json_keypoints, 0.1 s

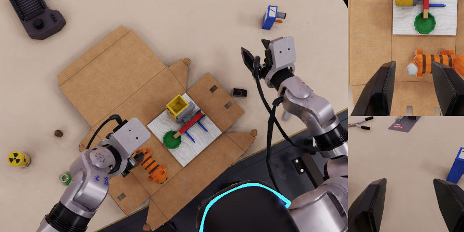R 364 -245 93, 93 5 -37, 1 -99 -12, 53. L 259 98 115, 16 -46 -87, -95 -30 -1, 40. Camera 123 67 918, 20 -9 -98, -41 -91 0
{"right": {"points": [253.4, -251.1, 137.6, 364.3, -208.8, 97.2, 364.7, -281.1, 88.1]}, "left": {"points": [239.6, 152.8, 219.7, 230.1, 88.7, 114.4, 287.2, 106.7, 115.3]}}

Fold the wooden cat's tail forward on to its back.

{"right": {"points": [267.5, -251.8, 134.8, 381.4, -231.2, 86.0, 367.2, -303.5, 78.6]}, "left": {"points": [239.6, 153.7, 219.4, 230.0, 89.6, 114.0, 287.0, 107.9, 114.7]}}
